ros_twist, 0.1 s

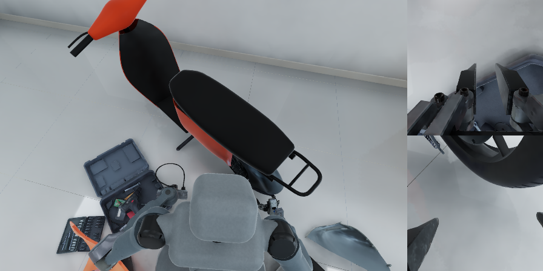R 306 -343 96, 79 19 -59, 24 -97 1, 101. L 288 240 173, 37 4 -93, -93 -2 -37, 20. Camera -94 38 1515, 52 3 -86, 6 -100 0

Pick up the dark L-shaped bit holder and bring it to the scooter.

right_twist: {linear: {x: 0.000, y: 0.000, z: 0.000}, angular: {x: 0.00, y: 0.00, z: 0.00}}
right_gripper: {position: 0.101}
left_twist: {linear: {x: -0.024, y: -0.057, z: -0.036}, angular: {x: 0.27, y: 0.03, z: -0.59}}
left_gripper: {position: 0.020}
